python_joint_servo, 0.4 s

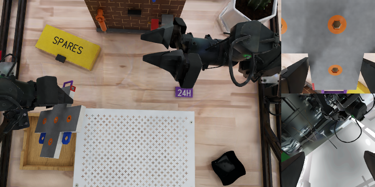R joints -9 81 40 48 -8 -141, 45 -22 314, 1 99 13, -79 -7 61, 75. L joints -16 58 49 -46 -4 73, -65 193 193, -9 -61 -79, -7 79 -61, 61. Camera -116 -12 742, 14 0 -99, 3 -100 0
right.servo_j([-0.158, 1.411, 0.702, 0.830, -0.148, -2.456])
right.gripper.move(0.075)
left.servo_j([-0.276, 1.007, 0.858, -0.795, -0.079, 1.272])
left.gripper.move(0.061)

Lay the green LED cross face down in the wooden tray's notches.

right.servo_j([-0.170, 1.383, 0.708, 0.783, -0.149, -2.454])
right.gripper.move(0.076)
left.servo_j([-0.476, 1.069, 0.825, -0.880, -0.115, 1.582])
left.gripper.move(0.020)
